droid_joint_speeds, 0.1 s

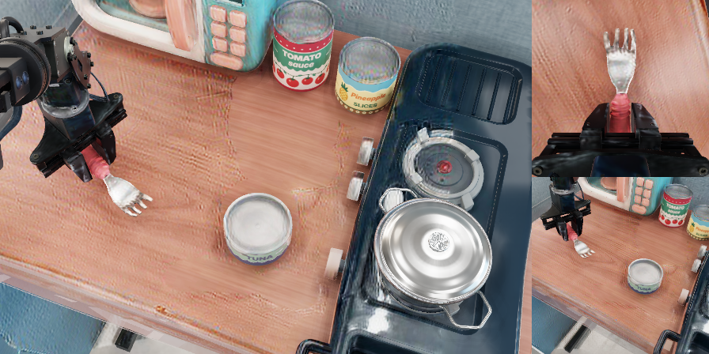R joints 25 15 21 0 53 -45, 287 134 43, 0 0 -100, -94 33 0, 21. Camera 29 -170 611, 47 21 -86, 41 -91 0

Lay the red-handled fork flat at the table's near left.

[0.43, -0.07, 0.53, 0.00, -0.40, 0.33, 0.99]
